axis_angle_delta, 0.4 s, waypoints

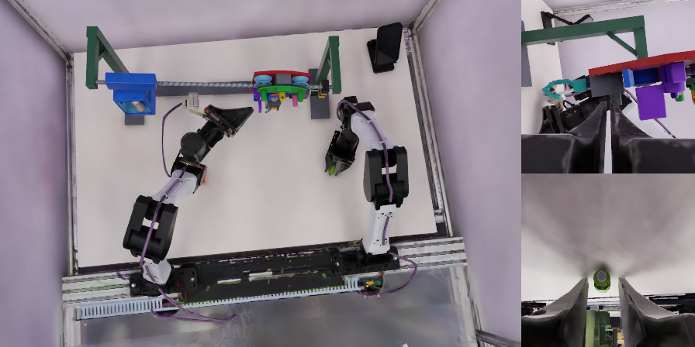R 294 -244 11, -33 19 -92, -50 -87 0, 31. L 441 8 224, 71 -70 6, -11 -2 99, 3. Camera 40 21 1391, 19 -3 -98, -10 -99 1

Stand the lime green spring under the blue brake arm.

right position: 0.0 0.0 0.1; rotation: -0.47 -0.27 -0.84 0.7; gripper: 0.0
left position: 0.0 0.0 0.0; rotation: -0.61 -0.77 0.19 0.4
